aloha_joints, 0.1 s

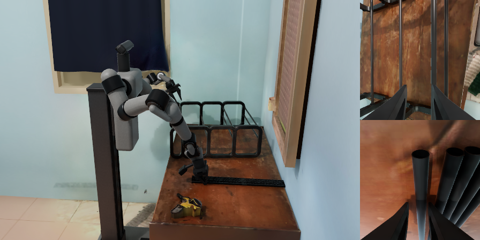R joints 59 160 51 -121 -27 -3 -28, 415 -170 13, 32 1 -95, 0 100 1, 23. L joints 55 38 90 -131 25 -22 -97, 217 407 257, 50 -37 -79, -87 -13 -49, 29. Camera 456 -1689 893, -10 93 -34, 99 11 0
[0.957, 0.658, 1.576, -2.281, 0.430, -0.385, -1.699, 0.33, 1.036, 2.789, 0.887, -2.105, -0.466, -0.046, -0.497, 0.25]

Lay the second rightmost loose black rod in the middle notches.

[0.955, 0.666, 1.577, -2.282, 0.434, -0.382, -1.705, 0.33, 1.036, 2.789, 0.887, -2.105, -0.466, -0.046, -0.497, 0.24]
